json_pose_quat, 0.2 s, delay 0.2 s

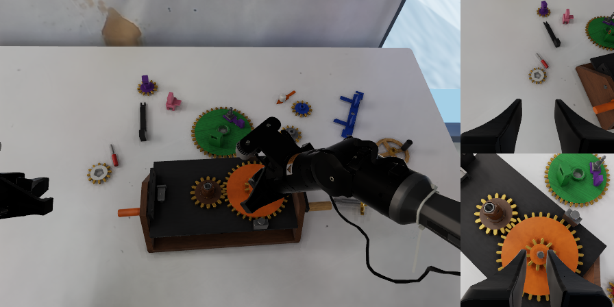R 281 -67 139, 35 36 -86, 70 -72 -2, 21. L 245 311 200, 65 -14 -75, -22 -98 0, 36. Camera 2 4 683, 52 -3 -85, -2 -100 2
{"right": {"position": [0.281, -0.067, 0.139], "rotation": [0.107, -0.896, -0.360, -0.238], "gripper": 0.021}, "left": {"position": [0.245, 0.311, 0.200], "rotation": [0.038, 0.929, -0.103, 0.353], "gripper": 0.036}}

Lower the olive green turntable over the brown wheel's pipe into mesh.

{"right": {"position": [0.280, -0.071, 0.143], "rotation": [0.103, -0.898, -0.357, -0.237], "gripper": 0.022}}
